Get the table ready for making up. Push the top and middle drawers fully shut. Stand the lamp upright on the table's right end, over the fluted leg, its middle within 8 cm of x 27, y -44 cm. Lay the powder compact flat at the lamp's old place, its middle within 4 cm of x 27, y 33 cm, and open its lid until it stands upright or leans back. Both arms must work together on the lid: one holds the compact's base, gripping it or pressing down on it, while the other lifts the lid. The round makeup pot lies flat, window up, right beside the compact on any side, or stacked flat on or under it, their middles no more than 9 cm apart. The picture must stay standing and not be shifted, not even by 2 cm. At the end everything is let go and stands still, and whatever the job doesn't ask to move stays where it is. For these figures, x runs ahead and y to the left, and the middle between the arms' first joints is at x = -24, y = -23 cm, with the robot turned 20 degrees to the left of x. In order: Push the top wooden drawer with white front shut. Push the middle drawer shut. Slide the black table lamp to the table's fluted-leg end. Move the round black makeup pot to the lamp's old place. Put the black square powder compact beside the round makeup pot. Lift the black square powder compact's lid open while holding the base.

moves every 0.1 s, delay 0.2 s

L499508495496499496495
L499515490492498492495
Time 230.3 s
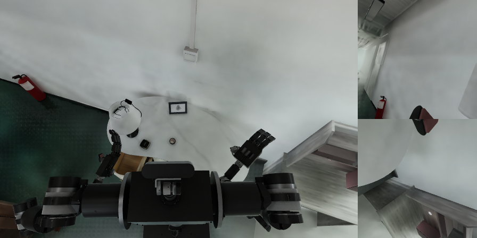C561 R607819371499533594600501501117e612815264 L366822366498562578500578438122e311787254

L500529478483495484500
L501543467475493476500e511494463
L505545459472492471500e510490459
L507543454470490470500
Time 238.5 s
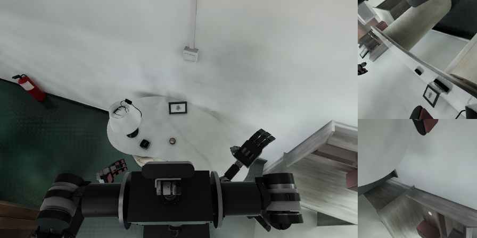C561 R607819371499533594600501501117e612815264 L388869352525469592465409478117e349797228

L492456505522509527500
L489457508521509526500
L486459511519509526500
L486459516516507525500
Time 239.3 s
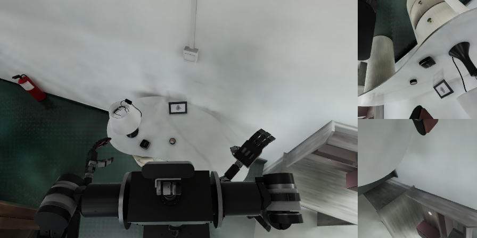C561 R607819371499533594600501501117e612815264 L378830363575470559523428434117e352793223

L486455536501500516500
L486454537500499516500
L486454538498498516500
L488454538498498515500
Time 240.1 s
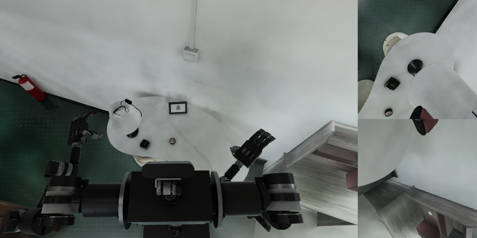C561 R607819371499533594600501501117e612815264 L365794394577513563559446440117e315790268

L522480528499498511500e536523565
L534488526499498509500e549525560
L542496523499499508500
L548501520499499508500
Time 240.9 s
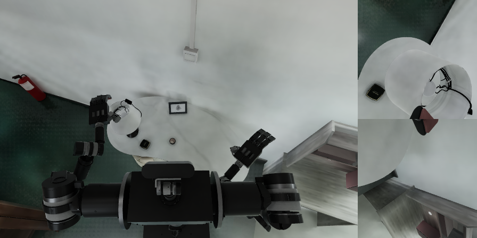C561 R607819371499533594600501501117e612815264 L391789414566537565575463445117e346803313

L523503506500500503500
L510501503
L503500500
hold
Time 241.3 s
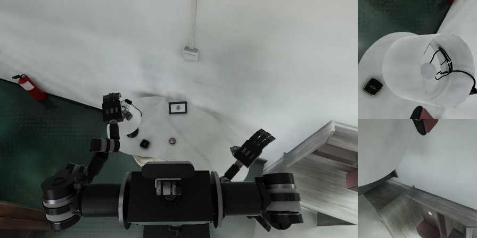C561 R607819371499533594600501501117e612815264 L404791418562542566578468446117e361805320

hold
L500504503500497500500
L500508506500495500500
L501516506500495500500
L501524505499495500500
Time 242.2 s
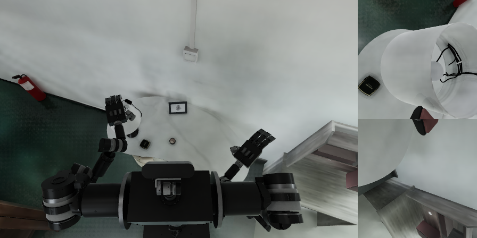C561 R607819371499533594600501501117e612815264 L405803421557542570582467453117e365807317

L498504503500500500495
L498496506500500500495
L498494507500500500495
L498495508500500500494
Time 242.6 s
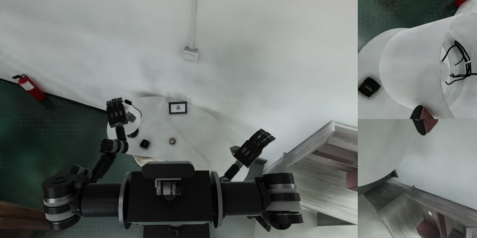C561 R607819371499533594600501501117e612815264 L404805422557543570582467453112e364808315

L497495508500500500494
L496493508499500500495
L496491509498499500494
L497488510499499499495
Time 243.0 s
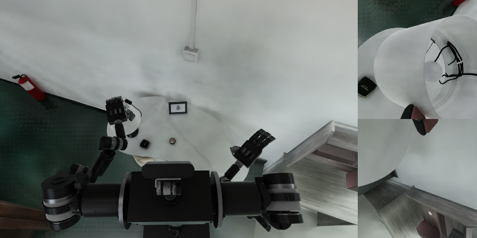C561 R607819371499533594600501501117e612815264 L403803425557543570582467453101e364806318

L499488505
L500489501
L500484501
L500477501
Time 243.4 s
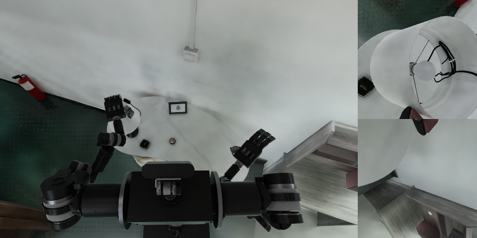C561 R607819371499533594600501501117e612815264 L402799428557544570582466455094e365804323

L501481501
L501488500
L500494500
L500498501
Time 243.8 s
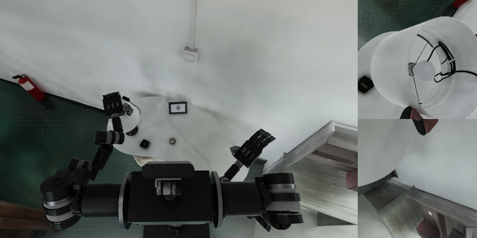C561 R607819371499533594600501501117e612815264 L402791428557544570582466455093e366802326

hold
hold
hold
hold
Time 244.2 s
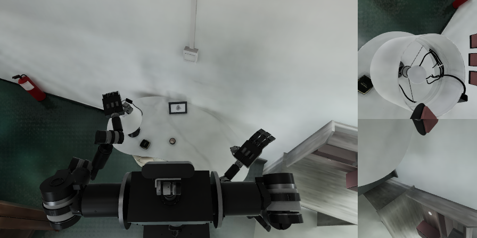C561 R607819371499533594600501501117e612815264 L402791428557543570582466455093e366801327

hold
hold
hold
hold
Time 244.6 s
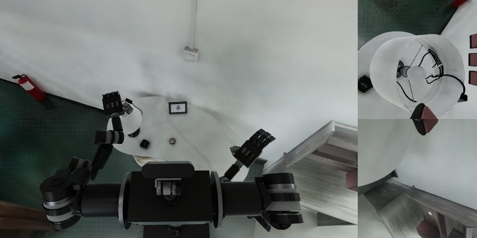C561 R607819371499533594600501501117e612815264 L402791428557543570582466455093e366801327

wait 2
L502501497500501500505
L503501494500501501505
L505502489501501501512
L508503486501502500511
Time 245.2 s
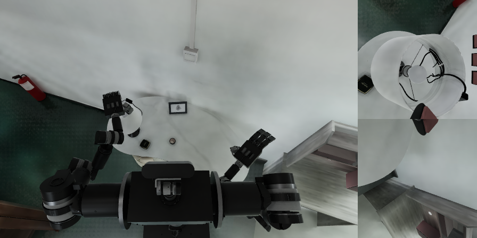C561 R607819371499533594600501501117e612815264 L402791427557544570582466454098e366802325

L508508487501502500511
L507510488501502500508
L503517492
L501523498
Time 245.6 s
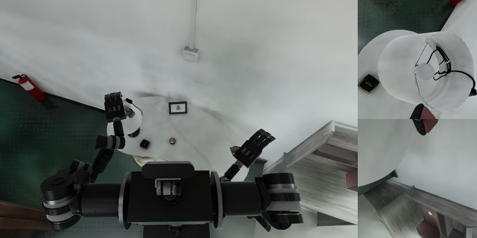C561 R607819371499533594600501501117e612815264 L406793421559542569581467451117e366805321

L500526499
L499527499
L499520499
L499513499
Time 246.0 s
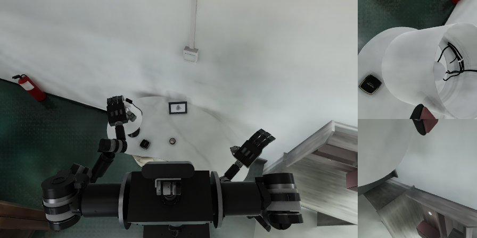C561 R607819371499533594600501501117e612815264 L407802421559542569580467450117e364807316

L499503502500500501495
L498496505500500501495
L498495507500500500495
L498496508500500500494
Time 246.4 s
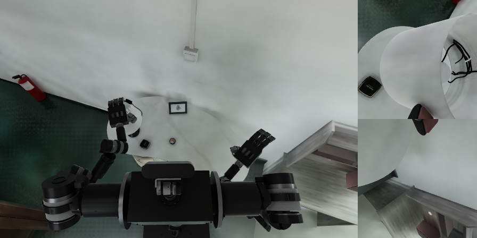C561 R607819371499533594600501501117e612815264 L406806422559543568581468451111e363808315

L497495509499500500494
L496493509
L496490509499499499494
L497488509498500499494
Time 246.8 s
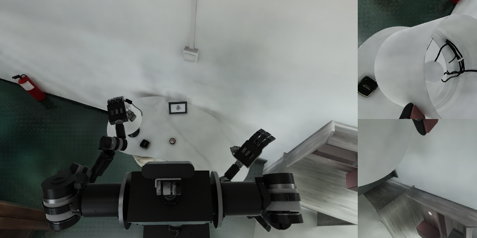C561 R607819371499533594600501501117e612815264 L405804426559543568581467451100e363806319

L499493505
L499497502
L500498500
L500496500
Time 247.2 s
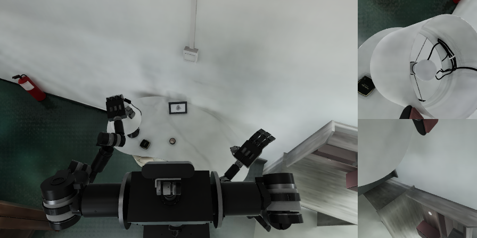C561 R607819371499533594600501501117e612815264 L404801428560544567580465451094e364804322

L500491500
L500487500
L500489500
L500493500
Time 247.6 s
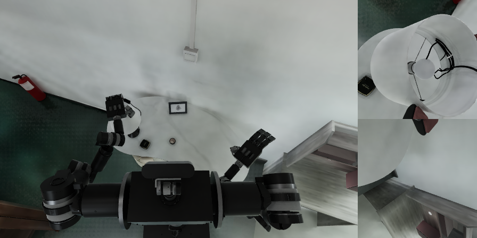C561 R607819371499533594600501501117e612815264 L404797428560544567580466451093e364803323

L500497500
hold
hold
hold
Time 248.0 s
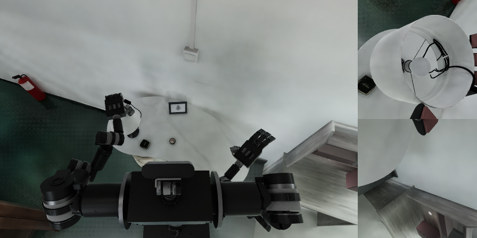C561 R607819371499533594600501501117e612815264 L404795428560544567580466451093e364803324

L500499500500499500505
L500499500500499500505
L501499498500500500508
L500498494500500500508
L499498490500500500507
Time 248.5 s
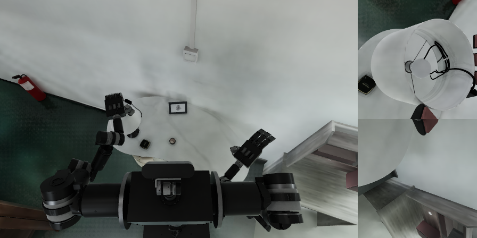C561 R607819371499533594600501501117e612815264 L404795427559544568580466452103e365803324

L500498487500500500505
L500498487500500500508
L500499487500500500507
L500499489
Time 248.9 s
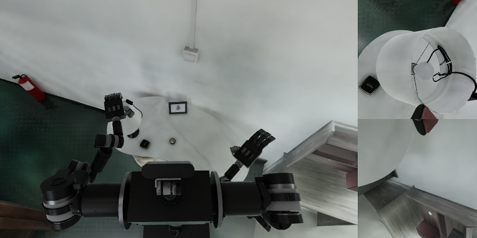C561 R607819371499533594600501501117e612815264 L404794423560544567580466451113e364804323

L499499493
L499500497
hold
hold
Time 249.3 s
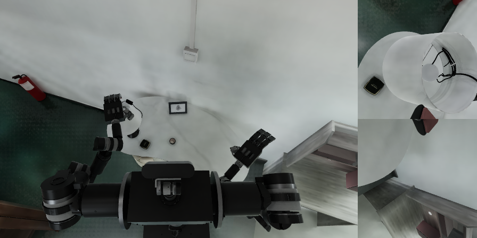C561 R607819371499533594600501501117e612815264 L404794419560544567580466451117e364805321

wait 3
L499502498
L497504496
L494509495
L494513494
L496516496
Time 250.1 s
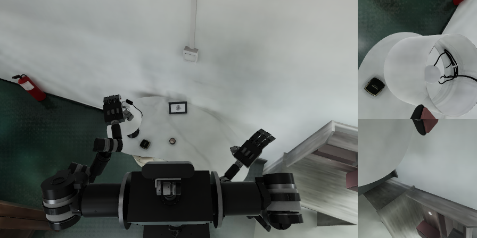C561 R607819371499533594600501501117e612815264 L403796418560544567580465451117e363806318

L498517498
L499513498
L499509498
L498502503500500500495
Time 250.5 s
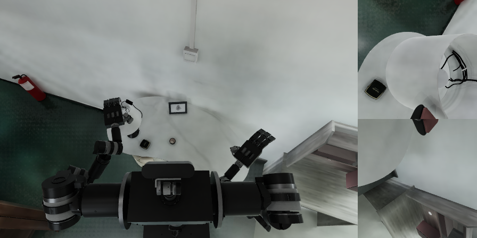C561 R607819371499533594600501501117e612815264 L402802416560544567580466451117e360807315

L498496508500500500495
L497493509500499500494e505498506
L497493509500499500494e505498506
L499497505
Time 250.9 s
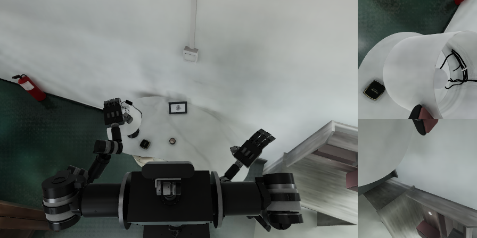C561 R607819371499533594600501501117e612815264 L401802418559544567580466451109e360807315

L499499501
hold
hold
L500499502500500500495
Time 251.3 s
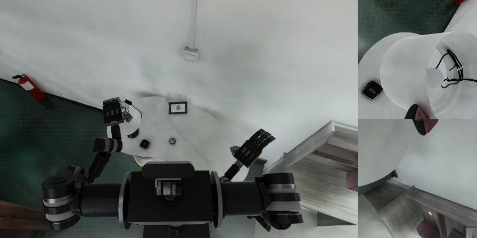C561 R607819371499533594600501501117e612815264 L401800420559544568581466452106e361807316

L500499503500500500495
hold
hold
hold
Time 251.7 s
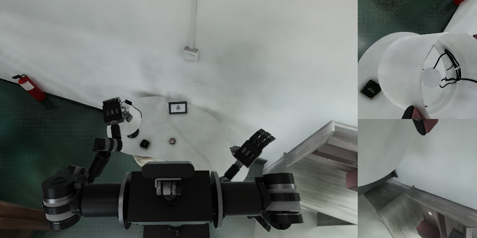C561 R607819371499533594600501501117e612815264 L401800421559544568581465452100e361806317

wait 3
L500499501
L501497501
L501494501
L501491501
L501490501
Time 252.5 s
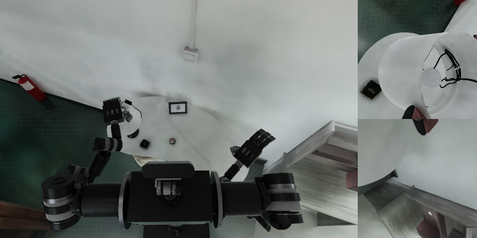C561 R607819371499533594600501501117e612815264 L401799421559544568581466452100e361806318

L502490501
L501492501
L501495501
L501498501
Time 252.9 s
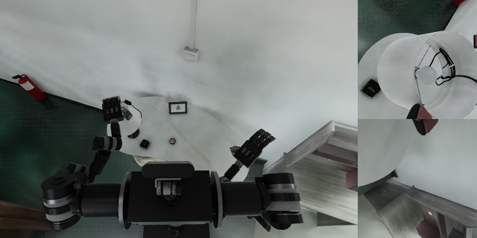C561 R607819371499533594600501501117e612815264 L401795421559544568581466452100e362805320

hold
hold
hold
L501500499500500500505
L502500497500500500505
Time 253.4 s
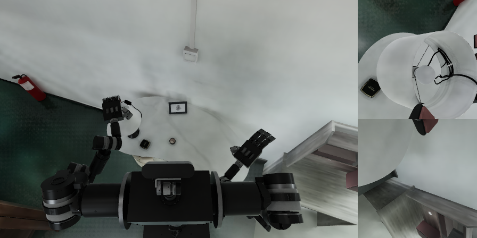C561 R607819371499533594600501501117e612815264 L401795421559544568581465452100e363805320

L504500496499500500514
L506501495499500500514
L505505495
L503511495
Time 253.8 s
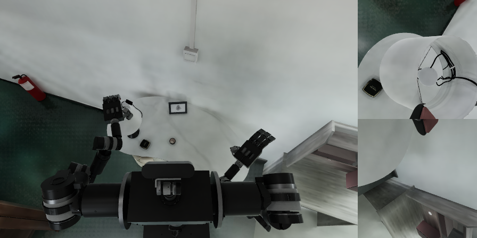C561 R607819371499533594600501501117e612815264 L403795420559544567581465452118e364805319

L500516495
L498519495
L498519494
L498517493
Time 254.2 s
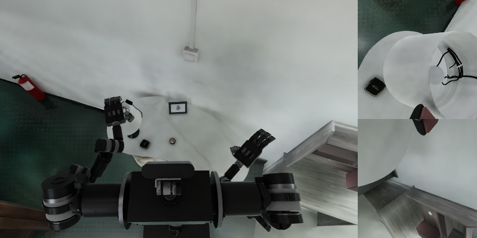C561 R607819371499533594600501501117e612815264 L404801418559544567581465452118e363807316

L499513495
L499509497
L499503500499500500494
L499498503499500500494
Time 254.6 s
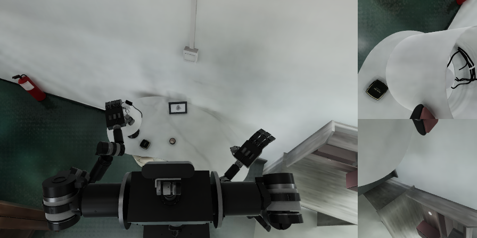C561 R607819371499533594600501501117e612815264 L403806416559544567581465452118e362809312

L498497505500500500495
L498498506500500500495
L498499506500500500494
L499498507500500500495
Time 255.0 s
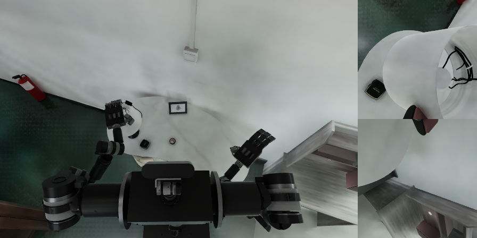C561 R607819371499533594600501501117e612815264 L403805417559544567581465452106e362808313

L500500500
L500500500
hold
hold
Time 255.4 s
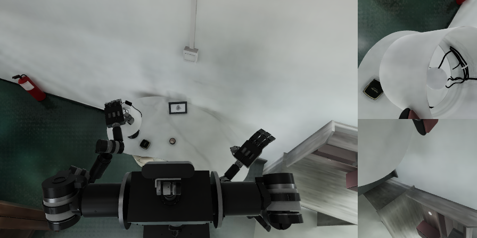C561 R607819371499533594600501501117e612815264 L402804419559544567581465452101e362808314

hold
hold
L499499501500500500495
L499498503499500500495
L499495504
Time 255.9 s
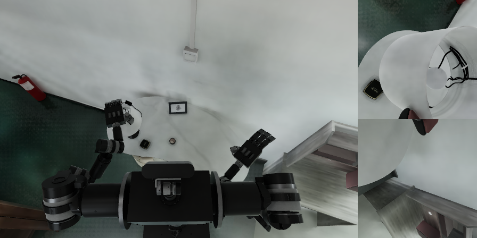C561 R607819371499533594600501501117e612815264 L402803419559544567581465452095e362807315

L498493505499500499500
L498492505498500498500
L498491505
L499491505
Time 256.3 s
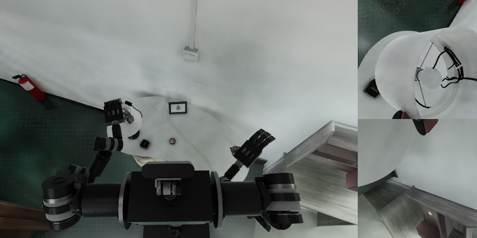C561 R607819371499533594600501501117e612815264 L401802421560546566580462453094e362806318

L499491504499500500500
L500493502
L500494501
L500497500
